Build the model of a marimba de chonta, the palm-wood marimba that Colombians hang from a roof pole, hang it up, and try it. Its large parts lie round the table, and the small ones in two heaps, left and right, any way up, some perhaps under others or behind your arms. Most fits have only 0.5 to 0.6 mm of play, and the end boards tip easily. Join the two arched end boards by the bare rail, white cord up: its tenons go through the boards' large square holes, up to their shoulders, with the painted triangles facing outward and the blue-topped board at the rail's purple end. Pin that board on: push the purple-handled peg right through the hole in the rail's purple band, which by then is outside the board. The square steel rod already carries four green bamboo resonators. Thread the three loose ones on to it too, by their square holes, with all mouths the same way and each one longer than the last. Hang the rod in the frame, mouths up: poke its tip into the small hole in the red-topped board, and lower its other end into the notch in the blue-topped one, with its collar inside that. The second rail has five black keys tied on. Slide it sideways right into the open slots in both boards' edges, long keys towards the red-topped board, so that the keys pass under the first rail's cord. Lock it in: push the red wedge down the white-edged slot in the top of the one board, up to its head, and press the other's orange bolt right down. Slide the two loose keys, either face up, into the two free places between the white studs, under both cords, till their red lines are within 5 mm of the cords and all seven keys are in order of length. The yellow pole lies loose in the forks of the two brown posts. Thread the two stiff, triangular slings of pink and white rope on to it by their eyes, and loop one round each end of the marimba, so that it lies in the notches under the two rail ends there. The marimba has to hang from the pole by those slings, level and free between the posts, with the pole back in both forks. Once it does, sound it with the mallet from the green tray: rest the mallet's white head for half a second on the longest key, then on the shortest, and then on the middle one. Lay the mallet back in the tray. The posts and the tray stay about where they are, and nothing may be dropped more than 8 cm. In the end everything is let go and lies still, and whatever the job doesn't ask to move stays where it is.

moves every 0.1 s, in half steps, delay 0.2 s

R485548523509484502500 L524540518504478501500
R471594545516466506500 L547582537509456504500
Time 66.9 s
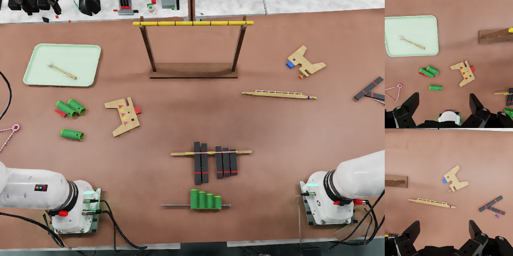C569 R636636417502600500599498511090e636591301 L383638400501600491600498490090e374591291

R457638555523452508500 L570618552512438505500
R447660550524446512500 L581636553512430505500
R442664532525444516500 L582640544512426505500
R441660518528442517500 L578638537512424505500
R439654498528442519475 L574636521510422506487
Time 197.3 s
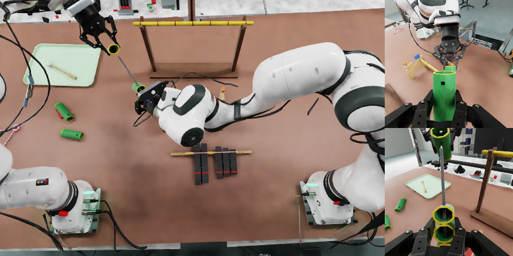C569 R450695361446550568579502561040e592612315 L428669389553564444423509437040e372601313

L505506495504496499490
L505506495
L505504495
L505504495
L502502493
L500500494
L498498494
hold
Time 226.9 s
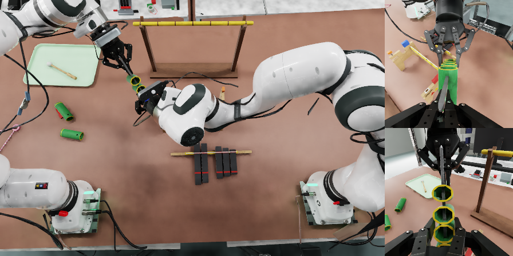C569 R450695361447550568579502561040e592612316 L439686377543577453422504437004e378594300

L509506481509498494500
L506502484509498494500
L506500484509500494490
L505498486507498494486
L505500486507498494487
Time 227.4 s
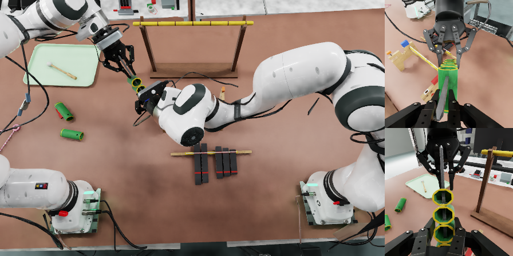C569 R450695361446550568579502561040e592612316 L440688376543577453423505437017e378594299

L502500485505498495500
L498504484
L496504486
L497506490
L498506494
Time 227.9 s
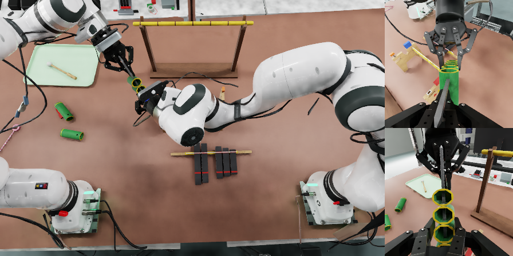C569 R450695361446550568579502561040e592612315 L441687375545578457423509436004e378592296

R499498504 L501506498
R499498504 L502504499
R500498506 L502504499
R499498504 L502504501
R499498504 L502504501
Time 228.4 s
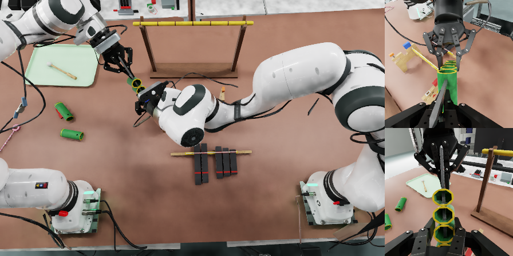C569 R450695361446550568579502561040e592612315 L441688374546577456424509436004e378592295

R499496504 L502504501
R499496504
R499496504
R499496504
R499496504
R497496505
R497496505
R497496505
R497494503
R496494501
R496494501
R496494501
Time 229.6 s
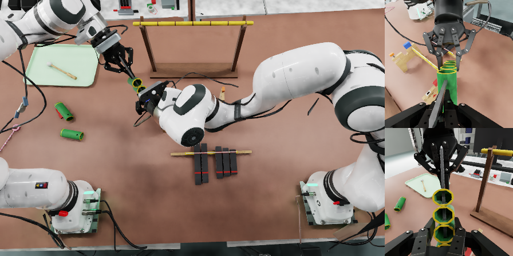C569 R450695361447550568579502561040e592612315 L441688374546577456424509436004e378592297

R496494501 L478472518
R496494501 L459446538
R498496499 L426436549499500504540
R502508493 L397438557501496510540
R507522486 L373488530500488523540
R508526483 L363534498496480532540
R506524484 L362572465494474539536
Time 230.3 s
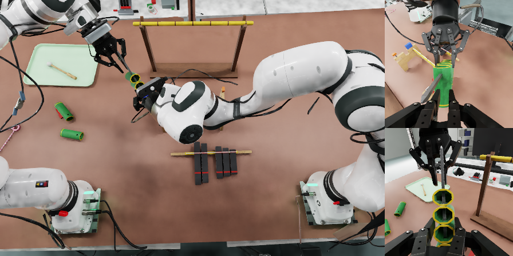C569 R449692364446548569580503560039e592612315 L430681379545577455424507436031e376593298

R505520486 L363588444495472543523
R502512491 L362592436498470546510
R499504496 L359588432500468548500
L357584431502468547500
R498498499 L357582431502468547500
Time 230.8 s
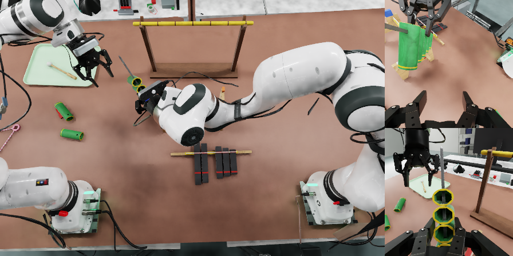C569 R450695362447550568579502561039e592612315 L405702370531582452435482426067e373592296

L355584432502468547500
L358584433502468547500
L360582436504470545500
L365578439504472545500
L376570447503474541500
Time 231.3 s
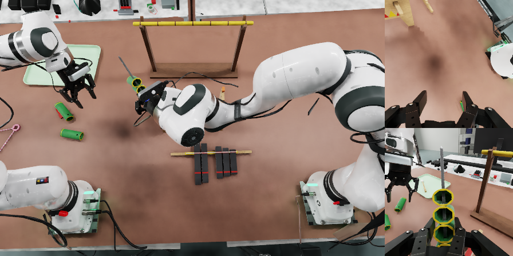C569 R450695361446550568579502561039e592612315 L383720358518586452453465419067e372591293

L386564452504476538500
L397556464503478534500
L405554470505480532500
L418546479503482528500
L427542484504484524500
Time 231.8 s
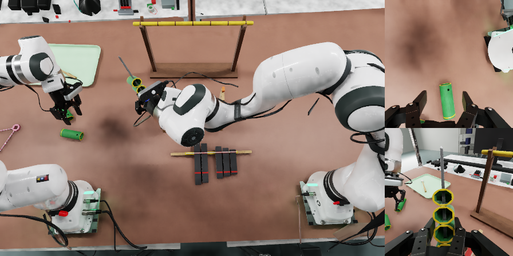C569 R450695361446550568579502561039e592612315 L364734346507587451472455415067e369591293

L447524494505490517500
L462510504506494513500
L472500510507496511500
L475494513507496511500
L475494515509496510500
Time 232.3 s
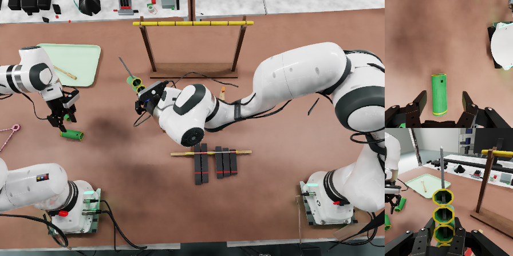C569 R450695361446550568579502561039e592612315 L358740343504586449479451415067e367593296

L475494515509496510500
L480492510506498509500
L487492506505498505500
L494490502
L498490501
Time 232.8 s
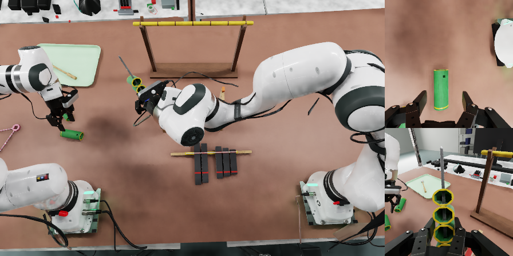C569 R450694362446550568579502561039e592612315 L355741344501588452482453414067e367592296

L499492498
L501494496
L502498493
L503500495
hold
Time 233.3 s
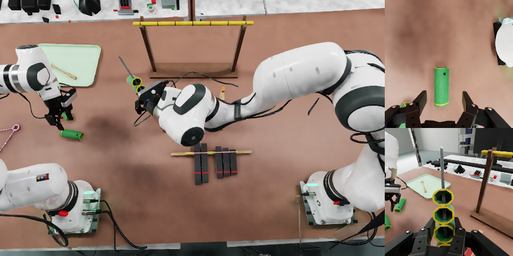C569 R450694362446550568579502561039e592612315 L355739345501588453483454413067e368592295

hold
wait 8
L500518500489502507500
L499534498481504513500
L502546493481504513500
L505552495482502509500
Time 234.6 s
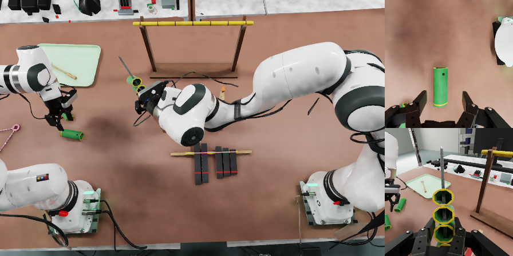C569 R450695362446550568579502561039e592612316 L355740344498588452483452414067e368592296

L501548498485500504500
L499536502490500501500
L495528505494500500488
L495526505496500501488
L495526505496500501489
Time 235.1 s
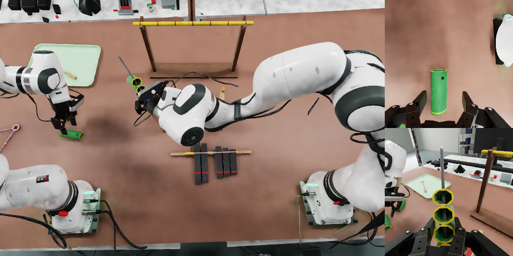C569 R450695362446550568579502561039e592612316 L356747341494584446484446418066e367595303

L497528503
L496530501
L496530501
L496524501
L497518503
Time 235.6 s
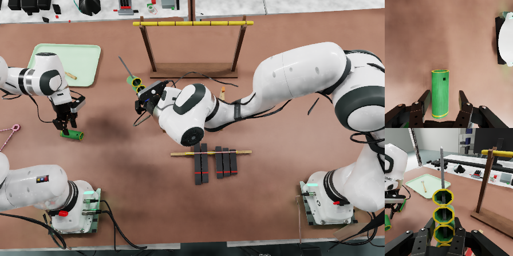C569 R450695362446550568579502561039e592612316 L355750341493584446484445418055e367596305

L497514505
L497512505
L497512505
L497512505
L497510505
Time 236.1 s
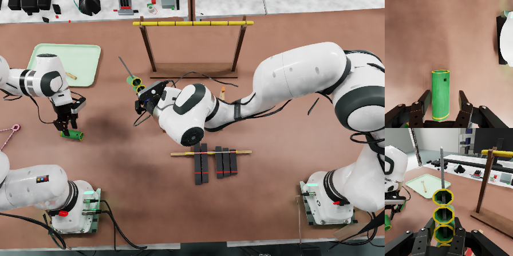C569 R450695362446550568579502561039e592612316 L355750341493583445484445418055e366597306

L499506504
L499502502
hold
hold
L499496498
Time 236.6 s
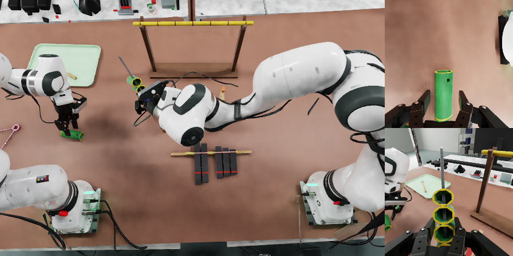C569 R450695362446550568579502561039e592612316 L355752342493583444484444419055e366598309

L499496498
L499496498
L499496498
L501496498
L501496498
L501496498
L501496498
L501504496
L500510492
L501516489
L501518489
L501522489
L502526491
L502530491
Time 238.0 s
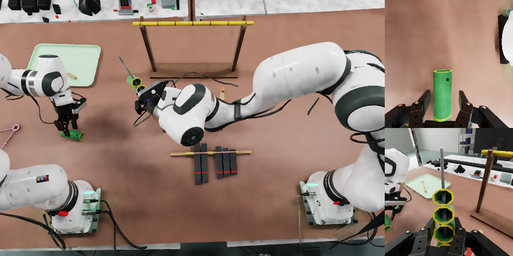C569 R450695362446550568579502561039e592612316 L355753341493583444484444419055e365598309

L502532491
L500528492
L500522494
L501518496
L501514496
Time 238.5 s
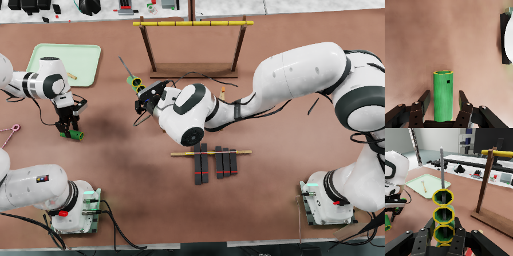C569 R450695362446550568579502561039e592612316 L355755340493583444484444419055e365599310

L501514498
L501514498
L501512496502498499460
L499510496500498500460
L499508496500498500460
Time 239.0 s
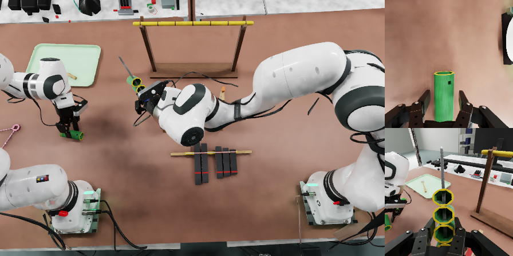C569 R450695362446550568579502561039e592612316 L355756340493583445484444418054e365599310

L499504498500500500463
L499504498500500500464
L499504498500500500464
L499504498500500500464
L499504498
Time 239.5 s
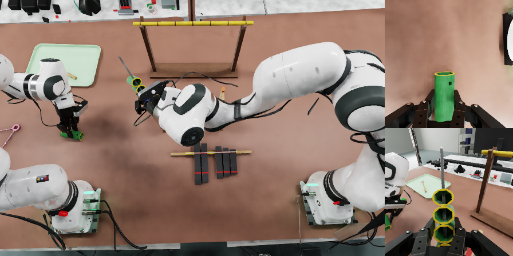C569 R450695362446550568579502561039e592612316 L355756340493583445484444418036e365600311

L499504498
L499504498
L499504498
L499504498
L499504498
L499504498
L499504498
L499504498
L499504498
L499504498
L499504498
L499504498
L499504498
L499504498
L499504498
L499504498
L500498500
L501490502
L512490520
L521488538
L532488556
L539490568
L544490569
L547492568493498498490
L548492564493498498490
L547492558493496498490
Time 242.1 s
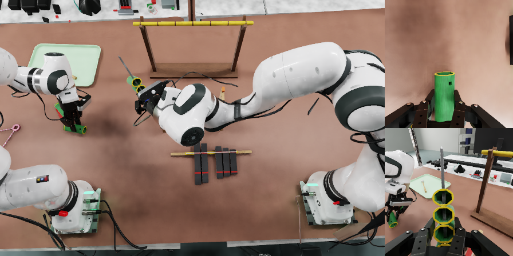C569 R450695362446550568579502561039e592612316 L358756349491584447484446417036e366601314

L544492548495496495490
L539490535495496495490
L534494526495494495490
L531500523495494495490
L530500519497494495514
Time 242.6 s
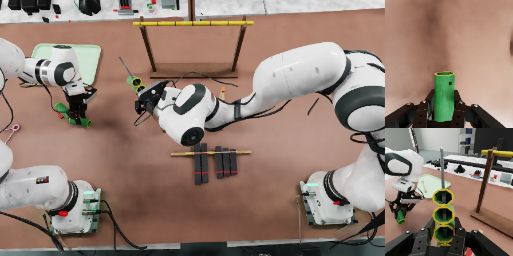C569 R450695362446550568579502561039e592612316 L362756356491584446484446418036e366604318

L529500517497496495511
L529498517499496496511
L529498517499496496505
L529500517499496496500
L527498515498496494500
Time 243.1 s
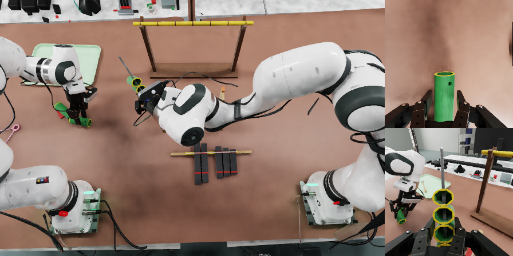C569 R450695362446550568579502561039e592612316 L362756357491583445484444418047e367605319

L522498513499496496500
L514498507
L506500500
hold
hold
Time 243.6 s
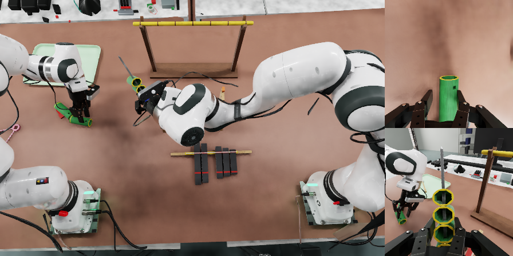C569 R450695362446550568579502561039e592612316 L366756359493583445485445418047e367606320

L497492497508500498515
L498486499515502496515
L498484499531502494514
L500500500500500500500
L500500500500500500500
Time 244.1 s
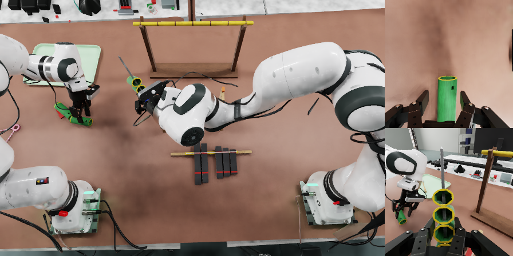C569 R450695362446550568579502561039e592612316 L366756359494583445486445418061e367606320

L497498497
hold
hold
hold
hold
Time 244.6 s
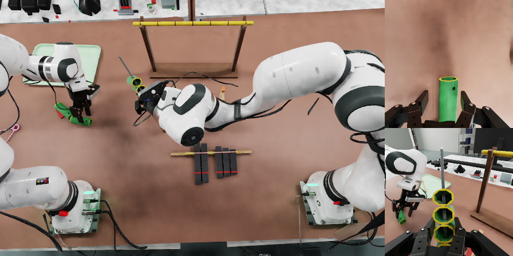C569 R450695362446550568579502561039e592612316 L366756359494583445486445418062e367605319

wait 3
L498488501502500499500
L496478499504500499500
L493476498518502497500
L490472494529502494500
L489472489541502491500
L485470477545502490500
L483468469547504489500
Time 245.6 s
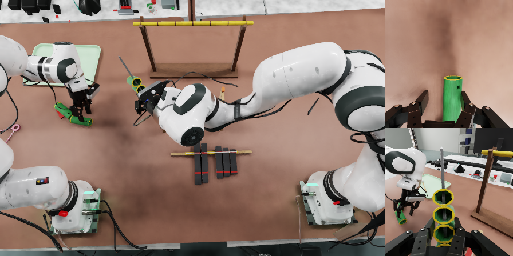C569 R450695362446550568579502561039e592612316 L366756362496590456485456412062e367602315

L485468467547504489500
L487470466547504489500
L487472466547504489500
L485474469545504492500
L483476469546504494500
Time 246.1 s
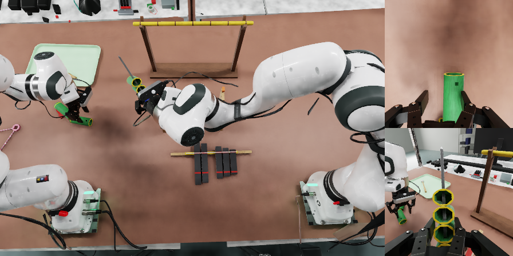C569 R450695362446550568579502561039e592612316 L364755361502598480482480404062e367596305

L486478473534504497500
L489478474521504501500
L492478479511504501500
L496476486509504502500
L495478489507504502500
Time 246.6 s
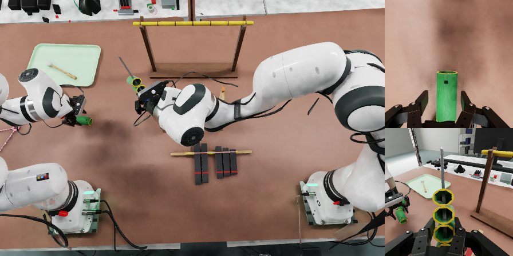C569 R450695362446550568579502561039e592612316 L363755359506600496482498402062e368593298

L494478487507502502500
L494478487506502500500
L495480491
L497486495
L498492501
